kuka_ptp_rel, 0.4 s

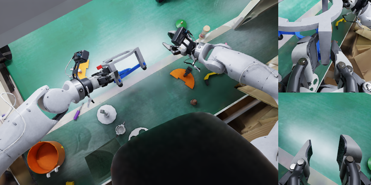R joints -39 -26 15 -86 -31 -9 -10, 534 -251 146, 76 56 -34, 62 -78 8, 44. L joints -9 -43 26 -99 -47 -10 -19, 441 23 250, 21 -84 -50, -36 -54 76, 17. Camera 192 19 1037, 18 -7 -98, -37 -93 0

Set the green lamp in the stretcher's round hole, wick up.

R: PTP_REL {A1 -0.58, A2 1.44, A3 2.61, A4 -3.42, A5 7.13, A6 9.88, A7 14.92}
R: GRIP(40.5)
L: PTP_REL {A1 4.30, A2 -0.61, A3 1.96, A4 3.04, A5 18.91, A6 -8.49, A7 12.14}
L: GRIP(3.1)
